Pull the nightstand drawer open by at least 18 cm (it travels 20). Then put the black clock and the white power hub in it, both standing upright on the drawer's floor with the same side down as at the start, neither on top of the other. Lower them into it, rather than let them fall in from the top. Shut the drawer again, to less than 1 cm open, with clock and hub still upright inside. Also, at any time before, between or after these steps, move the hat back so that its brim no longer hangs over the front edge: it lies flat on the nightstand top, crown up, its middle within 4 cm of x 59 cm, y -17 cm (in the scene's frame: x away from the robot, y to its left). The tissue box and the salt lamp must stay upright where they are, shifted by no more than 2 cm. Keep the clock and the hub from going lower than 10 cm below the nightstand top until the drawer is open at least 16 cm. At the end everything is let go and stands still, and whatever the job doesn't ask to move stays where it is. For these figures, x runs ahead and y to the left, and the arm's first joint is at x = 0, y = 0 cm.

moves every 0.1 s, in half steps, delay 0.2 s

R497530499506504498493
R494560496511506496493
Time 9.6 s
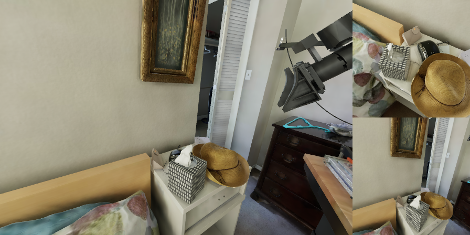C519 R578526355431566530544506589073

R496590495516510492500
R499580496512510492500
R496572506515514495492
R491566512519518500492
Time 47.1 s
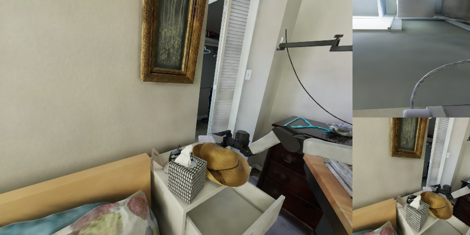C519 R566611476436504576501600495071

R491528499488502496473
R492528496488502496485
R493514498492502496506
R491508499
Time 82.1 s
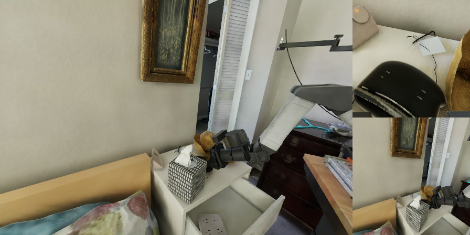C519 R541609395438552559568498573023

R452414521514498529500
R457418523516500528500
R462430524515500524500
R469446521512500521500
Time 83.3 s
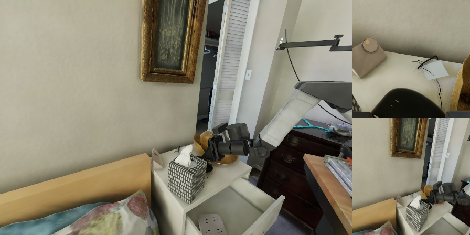C519 R534597397432540561568503574023

R504506499
R504506499
R504506499
R503506497
R503506497
R504506499
R487508517489504487509
R472510535477506476509
R475508532479506478505
R487530530474508473511
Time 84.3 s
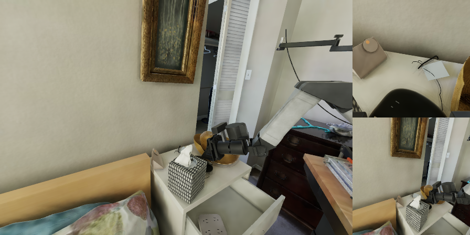C519 R531595399433543560568503574033

R515578518465510461511
R515594514461510456507
R522588503468508464500
R527582497469506466511
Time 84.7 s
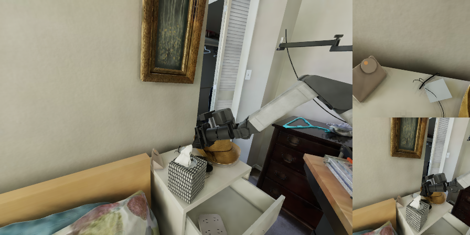C519 R523589407437550559570504571045

R527580497472506469512
R518572502476506473507
R520566503476506474500
R520562503477506476500
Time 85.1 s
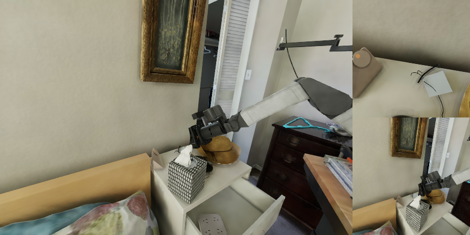C519 R521592409443560556571504570057

R520562502479506476500
R520562502479506478500
R522564496482506479500
R526564491483504483500
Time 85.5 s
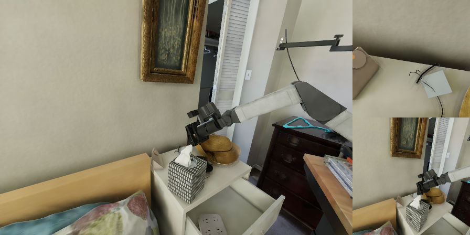C519 R520592411446566553573503569056

R530562489486504484500
R526558491487504488500
R523554494490504489500
R520552495490504491500
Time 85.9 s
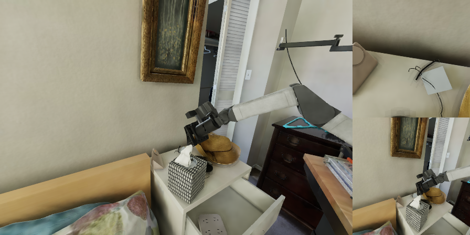C519 R521594411449569551573503569056

R518546496493504492500
R512528498496502495500
R504508499
R496492501
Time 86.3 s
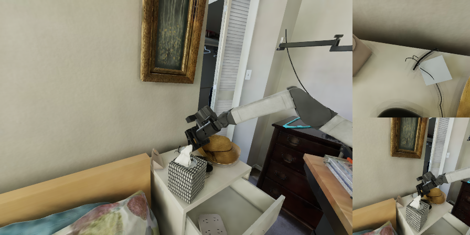C519 R524602410453574549574502567056

R496492501
R496492501
R496492501
R496492501
R496492501
R496492501
R498492501
R497492499
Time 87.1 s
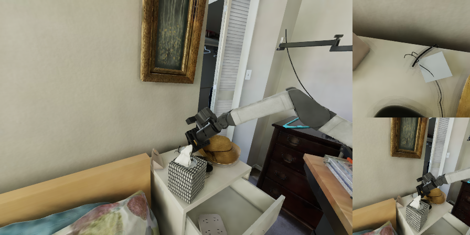C519 R524602410453574549574502567056

R498492501
R496490501
R496488501
R496488501
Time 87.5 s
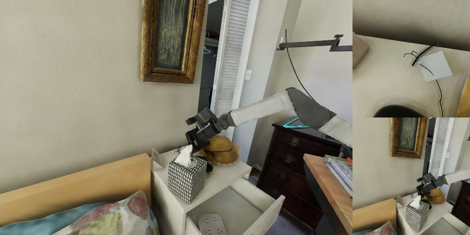C519 R524602410453574549574502567056

R474500517506502506500
R454510531513504512500
R435522544519504519500
R436552548520506516500
R463588534515508505500
R483604523508506499500
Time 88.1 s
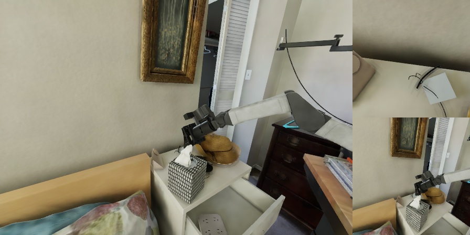C519 R514597417445562556574506567056

R500604506504506494500
R503592501502504495500
R504566501
R500546500
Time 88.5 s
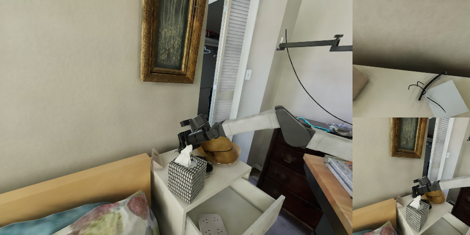C519 R512609420446561558576505565056

R500534500
R500532500
R511536490497502492500
R525544481491504486500
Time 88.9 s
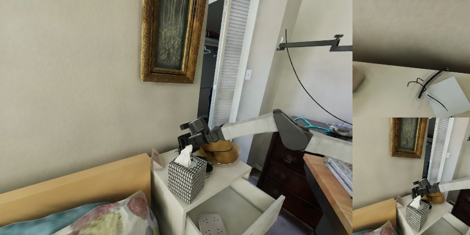C519 R511610420445560559576505565056

R535548473487504481500
R541546466484504478500
R546534463479506478500
R545510465480508479500
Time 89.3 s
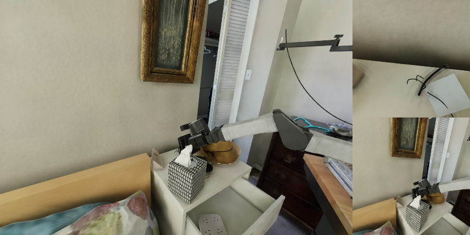C519 R514615418448564557576504565056

R554512462478510478500
R562518459475510477500
R568524457474512475500
R571530456473512471500
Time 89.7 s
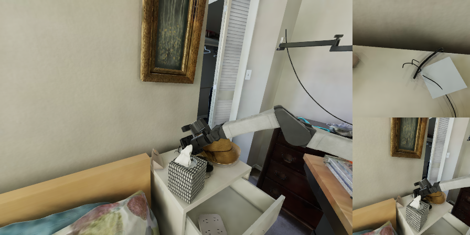C519 R518613415453570554579505562056

R577536454470512470500
R583540452470512468500
R588544450470516470500
R592546449472518469500
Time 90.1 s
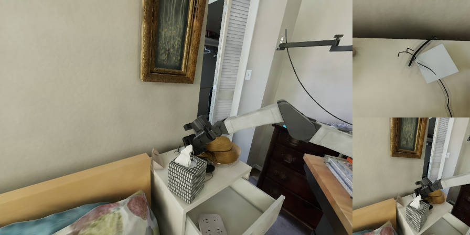C519 R522612412458576550582507557056

R596548454477524472500
R599550457481530475500
R602552460485534476500
R599554463486536477500
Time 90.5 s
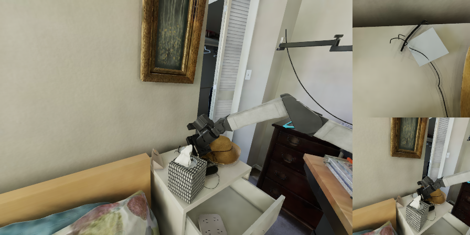C519 R529611408464580548586509550056

R596556466488536479500
R592556468488534479500
R584556468488526477500
R579556466488522477500
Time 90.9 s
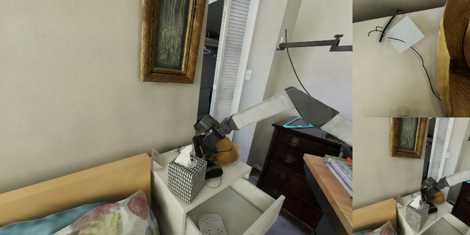C519 R536610406471580552593510535056

R579558464487520475500
R576558463487516475500
R573558462486514473500
R573558460486512473500
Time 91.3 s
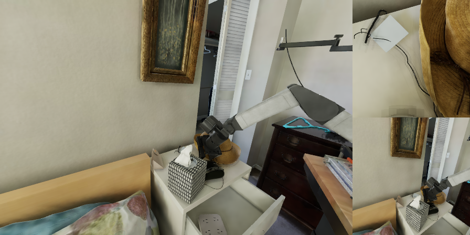C519 R539610406475580555596511527056

R573558460484510474500
R574558457484510474500
R576558456484508474500
R574558457486508471500
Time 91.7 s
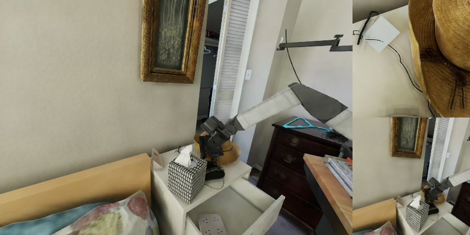C519 R541610405477580556597512522056

R569558461486506471500
R566560464486504471500
R565560462486502471500
R565560462486502471500
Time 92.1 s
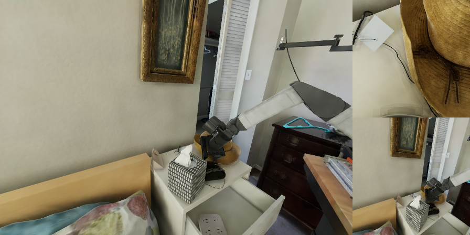C519 R543610405478580556597513519056

R563558463486500471500
R561558464486500471500
R558556465486500473500
R556554466486498473500
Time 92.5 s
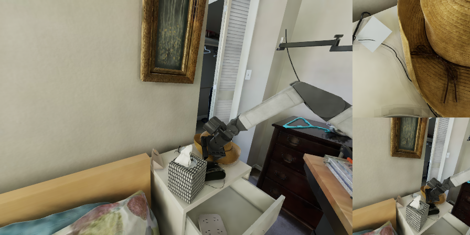C519 R543610405479579557598513518056

R556554466484498474500
R556554466484498472500
R556554466484498472500
R556554466484498474500
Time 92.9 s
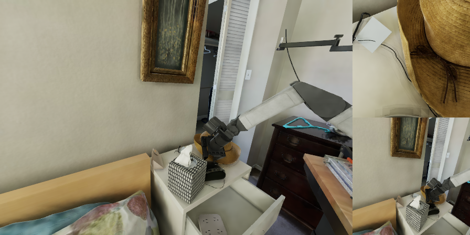C519 R543610405479579557598513517056

R556552466484498474500
R554552466484498474500
R556554466484498474500
R556554466484498474500
R556554466484498474500
R500500500500500500500
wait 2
R505504496
R502486499
R498468501
R496452501
R491432505
R489436506
R482438510
R476440515505498509500
R472442516506498511500
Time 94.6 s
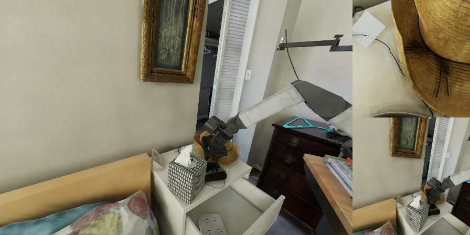C519 R546609403484582554598508516056

R470442517508498512500
R468442518509498514500
R467444520509498514500
R465446521510500516500
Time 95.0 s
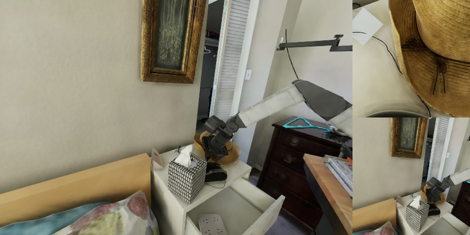C519 R547609402486583553598506517056

R463452521510500516500
R472466516507500514500
R481484511505500509500
R491500503
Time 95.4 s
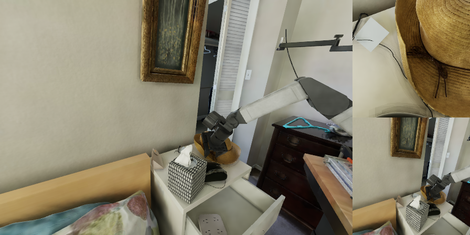C519 R544602404482581556598510517056

R496508501
R498510501
R499510498
R501510497
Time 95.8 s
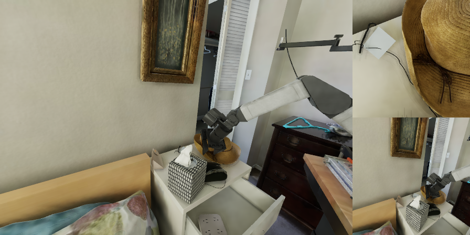C519 R543601405480580557598512517056

R501510497
R501510497
R503510497
R503510497
R503510497
R498510501499498498500
R485510505499492496500
R469512515498482494500
R458516519498470488500
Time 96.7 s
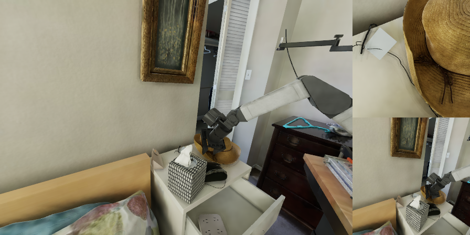C519 R541600406479579558598512518056

R459522516496462482500
R469528513495456479500
R479532507493454475500
R492536503495456474500
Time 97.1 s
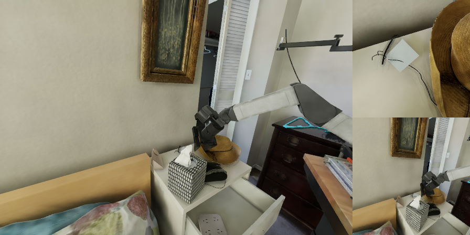C519 R529599411470577557594512533056

R501536497495462474500
R514536491494472477500
R522534490493482481500
R526530489492490484500
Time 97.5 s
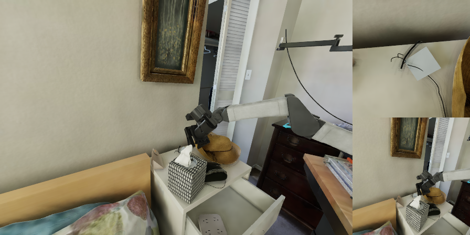C519 R523600412464578552586506550056

R525528491492494488500
R523526494492496490500
R521524495493498492500
R520522497495498491500
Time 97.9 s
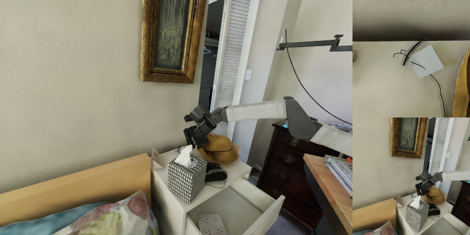C519 R524601411465580549584504554056

R518522498495500493500
R515520499496500495500
R510516499
R504508499
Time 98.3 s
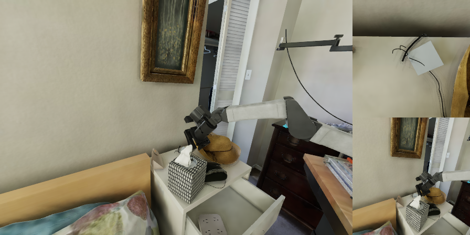C519 R526603411466581547584503554056

hold
R496496499
R496496499
R496496499
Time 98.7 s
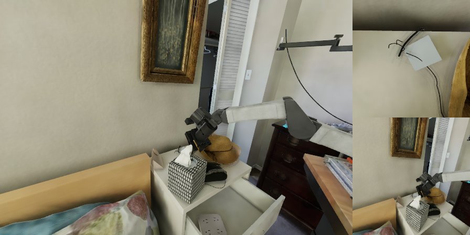C519 R527605411468583546584502554056

R494494502
R492492503
R494492502
R494492502
R494492502
R496512499500500500500
R499532496
R502552495497502499500
R506566494495502498500
R509574490494502496500
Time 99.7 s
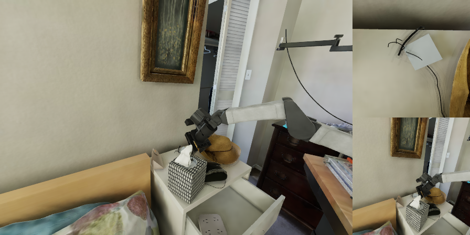C519 R527607411468582546584502554056

R509578488492500496500
R506554492495500498500
R502532495
R497514499
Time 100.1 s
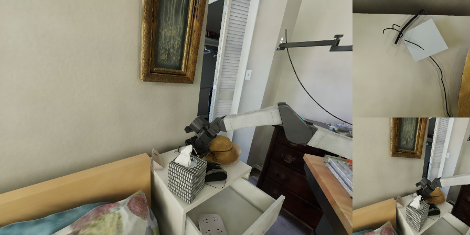C519 R529618409470585544584501555056

R496506501
R504506492496502499500
R513508483490502497500
R520508474487502492500
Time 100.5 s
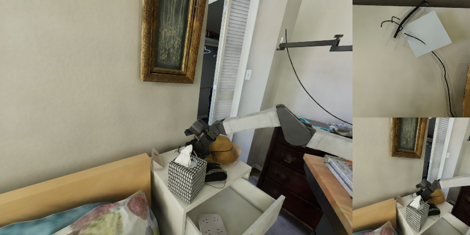C519 R529619409470585543584502555056

R529508469483504489500
R532498470484506491500
R537496472484508491500
R546496469481508488500
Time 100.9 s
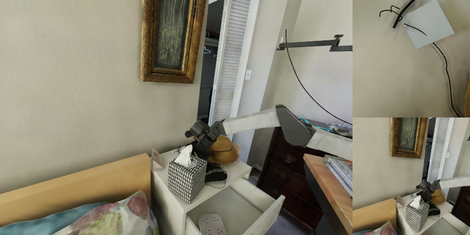C519 R530621407472587540584502554056

R550494468480508484500
R556494472480514484500
R562494472480520484500
R567494474480528484500
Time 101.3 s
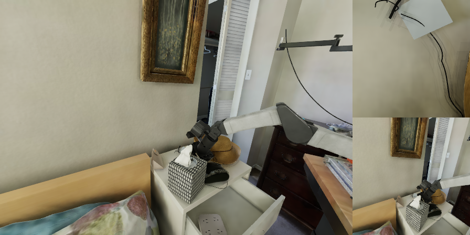C519 R533621404474589536585504552056

R570494476480534484500
R569494480480536486500
R573494479481538483500
R573494479484536484500
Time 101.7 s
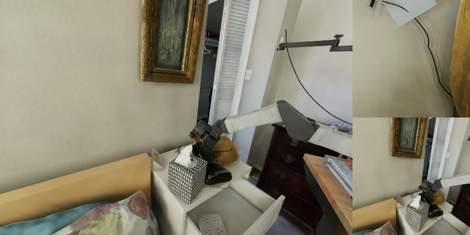C519 R538621402479592533591506541056

R569492478486532484500
R559492479488524485500
R549492483491520486500
R547492482493518487500
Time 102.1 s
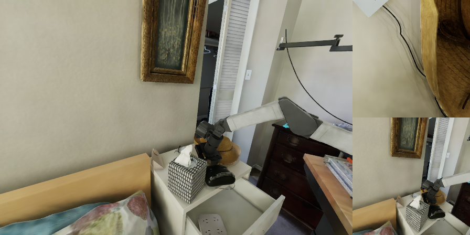C519 R543621401485594531596506529056

R546492480493516487500
R546490480494514489500
R542490481495514491500
R538490482497512491500
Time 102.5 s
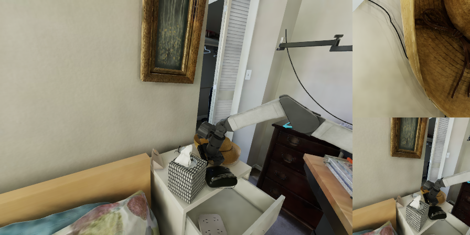C519 R546621399488595530597505523056

R532490489497510491500
R527490493497508492500
R525490493497506492500
R525490491497506492500
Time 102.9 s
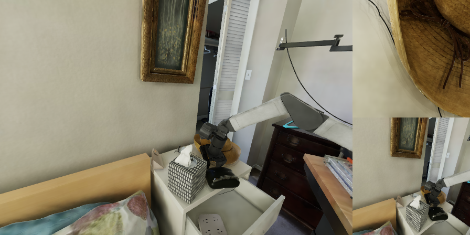C519 R548622398489595530598505520056

R525490491497506491500
R525490493497506491500
R523490492497504492500
R518488496498502494500
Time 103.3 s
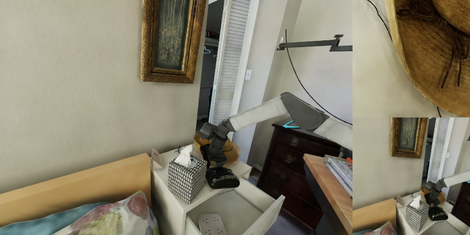C519 R549622398491595530598504519056

R510488499
R499490504
R493490509
R491490510
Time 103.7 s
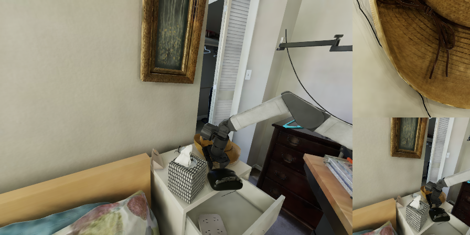C519 R552622396495596528599500517056

R490490508
R490490508
R488490508
R488492508
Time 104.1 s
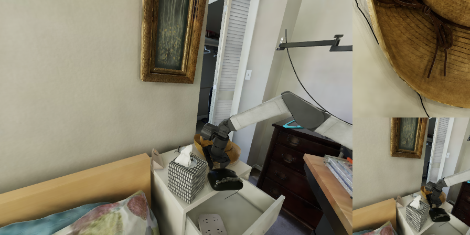C519 R553621396495596528598500517056

R488492508
R490494508
R489494506
R491496505
R491496505
R491498505
